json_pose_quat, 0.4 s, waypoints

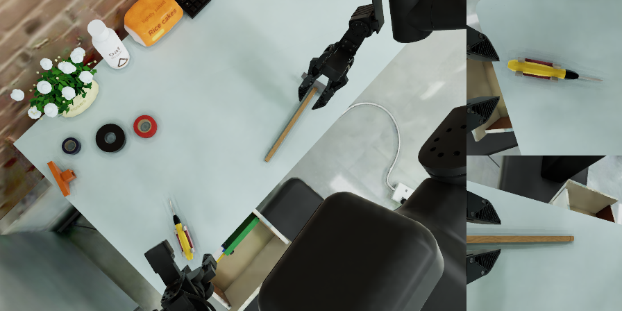R 266 -334 76, -8 52 -85, 99 15 1, 34. L 182 164 87, 17 -18 -97, -26 -96 13, 48. Camera 199 22 998, 11 -12 -99, -73 -69 0
{"right": {"position": [0.266, -0.334, 0.076], "rotation": [0.206, -0.625, -0.731, -0.180], "gripper": 0.034}, "left": {"position": [0.182, 0.164, 0.087], "rotation": [0.080, 0.985, -0.123, 0.094], "gripper": 0.048}}

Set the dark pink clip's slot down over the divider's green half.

{"left": {"position": [0.251, 0.155, 0.074], "rotation": [-0.014, 0.973, -0.221, -0.067]}}
